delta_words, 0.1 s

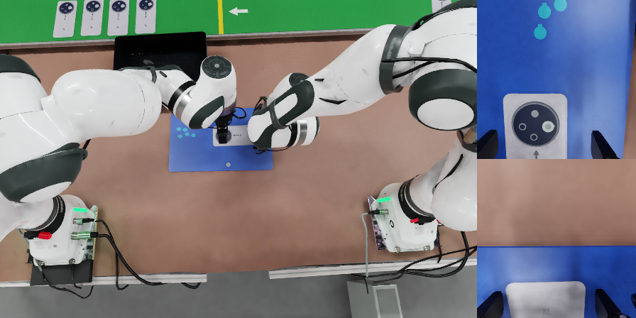R 59 1027 417, -27 96 -2, 5 0 -100, 90. L -50 991 428, -1 100 0, -4 0 100, 90. Camera 1029, 0 95 31, 100 0 0

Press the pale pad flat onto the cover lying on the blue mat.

R right 5 up 26 away 3 tipaway 0 L right 1 away 1 tipaway 0
